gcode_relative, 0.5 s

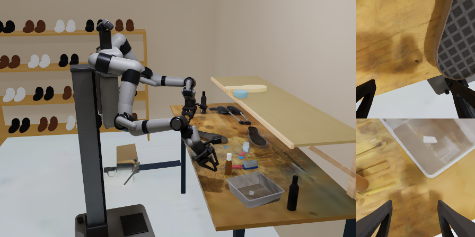R 414 -585 96, 59 -35 -73, -50 -87 1, 55. L 509 55 77, 1 0 -100, -53 -85 0, 89. Base. Camera -131 -1828 812, 27 90 -34, 96 -29 0

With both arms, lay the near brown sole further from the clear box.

T1 G91 G1 X0.0 Y0.0 Z0.0 A0.0 B0.0 C0.0 S55.8
M100 (base) -3.9 24.2 -0.3
